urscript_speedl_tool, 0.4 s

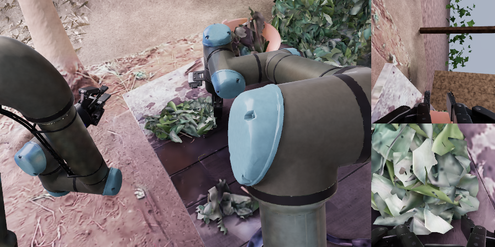R 44 820 621, 1 100 0, 2 0 100, 69. L -308 692 607, 39 22 89, 6 -97 21, 27. Camera 833, -6 82 57, 100 8 0

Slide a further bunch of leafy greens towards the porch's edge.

speedl(in_tool([0.097, 0.109, 0.000, 0.00, 0.01, -0.78]), a=5) # right
rq_move(52) # right
speedl(in_tool([0.058, -0.226, -0.024, -0.38, -0.04, 0.05]), a=5) # left
rq_move(179) # left
